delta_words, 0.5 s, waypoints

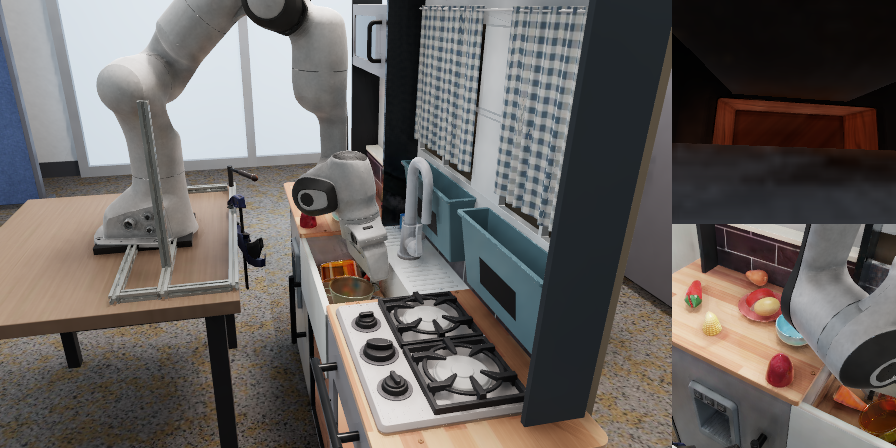R 70 566 1033, 16 98 -7, 24 -10 -97, 59. Camera 494, 0 39 92, 100 1 0

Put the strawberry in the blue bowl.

R right 3 down 2 cw 1 open 1
